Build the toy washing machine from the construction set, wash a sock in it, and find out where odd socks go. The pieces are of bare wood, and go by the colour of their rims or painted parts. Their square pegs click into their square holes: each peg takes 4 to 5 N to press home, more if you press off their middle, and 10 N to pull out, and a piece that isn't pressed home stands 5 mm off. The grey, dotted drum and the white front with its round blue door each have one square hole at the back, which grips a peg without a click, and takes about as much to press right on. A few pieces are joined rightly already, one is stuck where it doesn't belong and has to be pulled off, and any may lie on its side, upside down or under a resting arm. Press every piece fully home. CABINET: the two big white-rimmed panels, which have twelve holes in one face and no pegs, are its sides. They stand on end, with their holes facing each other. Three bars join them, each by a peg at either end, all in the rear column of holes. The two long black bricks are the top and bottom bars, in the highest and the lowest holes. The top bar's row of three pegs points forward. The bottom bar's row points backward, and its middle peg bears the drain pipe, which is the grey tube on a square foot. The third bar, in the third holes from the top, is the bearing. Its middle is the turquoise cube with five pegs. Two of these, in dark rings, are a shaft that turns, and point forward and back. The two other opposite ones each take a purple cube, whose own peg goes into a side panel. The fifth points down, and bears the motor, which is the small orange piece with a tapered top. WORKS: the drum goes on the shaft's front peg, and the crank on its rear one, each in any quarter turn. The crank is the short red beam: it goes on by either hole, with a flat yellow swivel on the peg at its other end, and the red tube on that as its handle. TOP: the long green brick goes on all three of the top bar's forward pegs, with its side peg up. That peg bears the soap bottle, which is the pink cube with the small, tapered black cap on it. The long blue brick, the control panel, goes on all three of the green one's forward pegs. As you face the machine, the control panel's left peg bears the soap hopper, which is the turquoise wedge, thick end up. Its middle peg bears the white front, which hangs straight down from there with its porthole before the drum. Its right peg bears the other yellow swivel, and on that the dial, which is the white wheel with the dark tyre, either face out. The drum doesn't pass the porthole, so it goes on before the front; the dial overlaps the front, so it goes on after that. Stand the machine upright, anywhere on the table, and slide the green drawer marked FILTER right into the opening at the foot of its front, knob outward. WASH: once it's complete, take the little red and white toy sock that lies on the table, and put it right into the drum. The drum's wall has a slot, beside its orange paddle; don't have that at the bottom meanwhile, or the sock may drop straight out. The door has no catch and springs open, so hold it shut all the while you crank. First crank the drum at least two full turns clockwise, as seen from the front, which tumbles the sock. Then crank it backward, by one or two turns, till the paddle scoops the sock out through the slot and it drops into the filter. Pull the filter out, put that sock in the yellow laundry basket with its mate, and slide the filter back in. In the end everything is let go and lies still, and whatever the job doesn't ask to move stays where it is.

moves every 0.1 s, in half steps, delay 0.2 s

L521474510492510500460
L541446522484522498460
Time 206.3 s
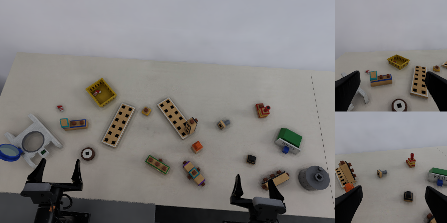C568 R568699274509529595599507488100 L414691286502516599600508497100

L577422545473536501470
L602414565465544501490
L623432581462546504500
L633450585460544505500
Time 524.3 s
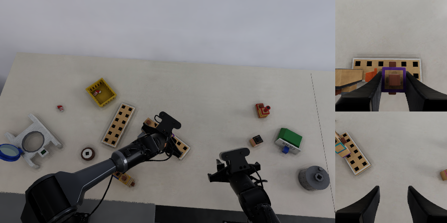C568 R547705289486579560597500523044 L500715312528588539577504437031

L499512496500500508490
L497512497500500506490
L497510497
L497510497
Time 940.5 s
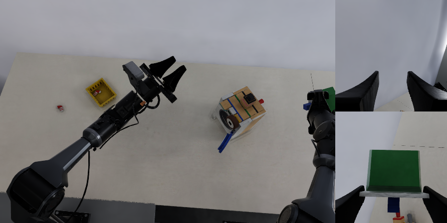C568 R620680333533560573520571432092 L504639345573471562556475421043

R360408571541498566490 L374398505497468483500
R351418564536494566490 L367406504489468477500
R339438550524488565490 L385454511464476468500
R333454540517482564490 L406498521443486461500
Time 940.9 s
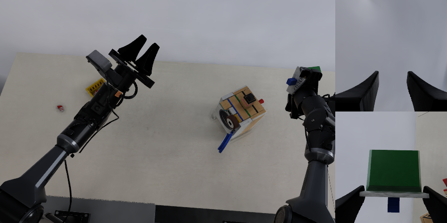C568 R600666346517548586490587452092 L485617346559461571567475430043

R328480524506476558490 L447550523426496458500
R326498513498474552490 L477582522419504456500
R327516497489472544490 L496602515419506456500
R329532488482470539490 L507610507419508456500
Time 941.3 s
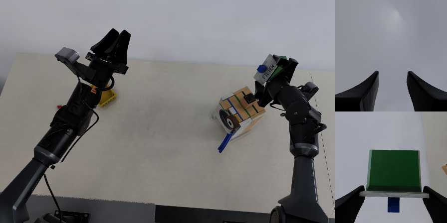C568 R573661353494544590467584457092 L470614347544471585565445448043

R332548473478468535490 L518622496416508459500
R335554465475468532490 L524630488416510462500
R341562451473470529490 L529640475416508465500
R345566444470470526490 L533646465414506469500
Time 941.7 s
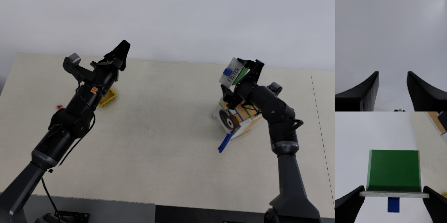C568 R546666351471547583460573445092 L469630348543500590547415477043

R354572430466470522490 L535648452413504470500
R361574420464470518490 L535650444413502473500
R371580408463472514490 L534650431413502479500
R380584399463472508490 L537648420410502479500
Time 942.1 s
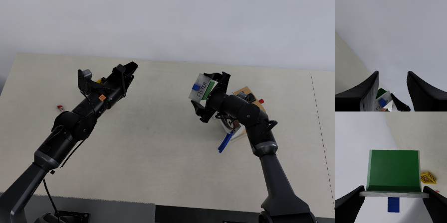C568 R522676341452555569463559428092 L473651343548531582530406518043

R394584391463472505490 L537642409410500482500
R403582385463472502490 L535638399408498483500
R418576387465476501490 L531624394411498486500
R430570390467478498490 L528610392412498487500
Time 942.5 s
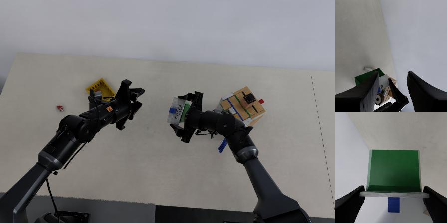C568 R504690325442565549475544414092 L478671330553558562520420557043

R445560400470482498490 L526590394421498490500
R455552407473484498490 L523578397428498492500
R471532439482488498490 L518564404434496495500
R484516466489494500490 L515556410438498496500
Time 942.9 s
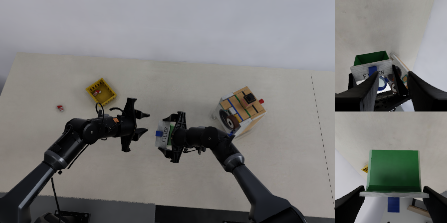C568 R493701309438572532486530406092 L481685314556575535514449585043

R490504481493498501490 L512540438458498499500
R495504489494500503490 L509528461473500501500
R497504489 L506520477484500501500
R497504489 L504518485487502501500
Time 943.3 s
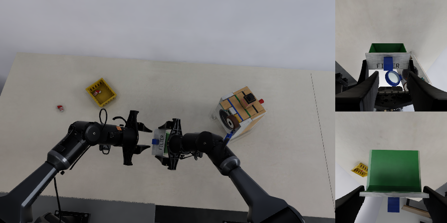C568 R491703304438574527490527404092 L483691304558580517511471595043

R495500489 L504518485487502501500
R493500490 L503518486489502500500
R493498490 L503518486490502501500
R493498490 L502518487490502501500
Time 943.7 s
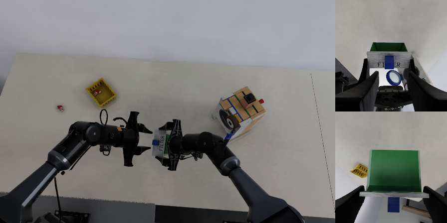C568 R491704304438574527490526404092 L483691303558580516510473596043

R493498490 L503518489490502501500
R493498490 L502518490491502503500
R494498491 L503516489491502503500
R496500493 L502518490491502503500
R497500494 L502518490491502503500
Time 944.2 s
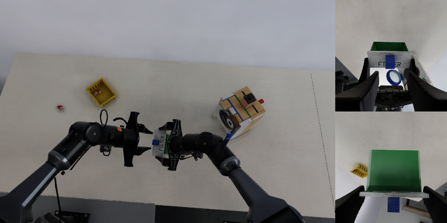C568 R491704304438574527490526404092 L483691303558580516510474596043

R497500494 L502518490491502503500
R497500494 L502518490491502503500
R497500494 L502518490491502503500
R497500494 L502514490491502503500
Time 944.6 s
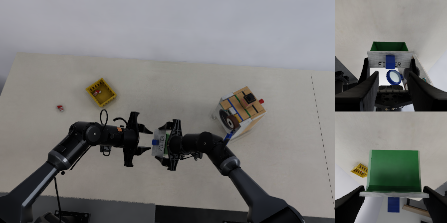C568 R491703304438574527489525404092 L483691303558580516510474596043

R497500494 L500512489493502501500
R497500494 L502512490493502501500
R499500496 L502510490493502501500
L502510490493500501500
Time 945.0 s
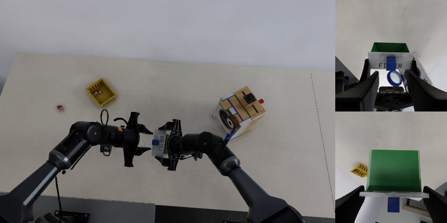C568 R491703304438574526489525404092 L483692302558580515510475596043

L502510490493500501500
L502510490493502501500
L502510490493502501500
L502510490493502501500
L507522493496502501500
L511536495497504503500
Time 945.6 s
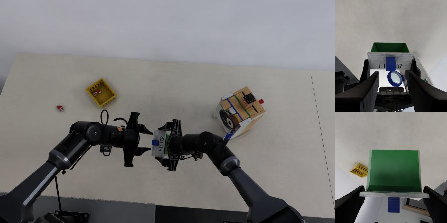C568 R491703303437574526489525404092 L483692302558580515510475596043

L517540497
L520536503
L517526503
L516522502
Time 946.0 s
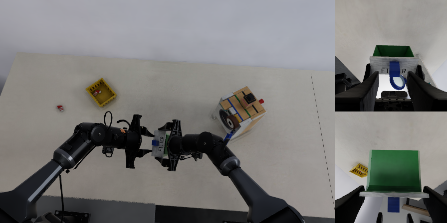C568 R491703303437574526489524404092 L485696302557581513512476596043

L516520502
L514520503
L513520502
L510516502
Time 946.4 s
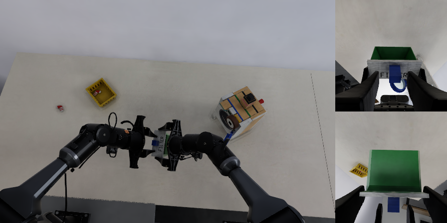C568 R491703303437574526489524404092 L487699302557581513512476596043

L508514500
L508514500
L507512499
L507510499
